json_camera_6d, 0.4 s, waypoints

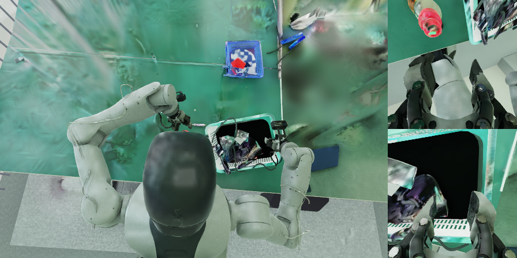R 397 53 1181, -16 -26 95, 99 -6 15, 49. L -43 -11 1075, 34 48 81, 93 -4 -36, 50. Camera 1330, 1 -30 -95
{"right": {"position": [0.397, 0.053, 1.181], "rotation": [-0.013, -0.963, -0.268, 0.987, -0.055, 0.150], "gripper": 0.049}, "left": {"position": [-0.043, -0.011, 1.075], "rotation": [0.138, -0.876, 0.461, 0.931, -0.044, -0.361], "gripper": 0.050}}

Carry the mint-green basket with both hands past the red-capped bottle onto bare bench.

{"right": {"position": [0.443, 0.085, 1.191], "rotation": [-0.011, -0.987, -0.159, 0.984, -0.039, 0.173], "gripper": 0.047}, "left": {"position": [0.045, 0.011, 1.131], "rotation": [-0.007, -0.939, 0.344, 0.929, -0.134, -0.346], "gripper": 0.047}}
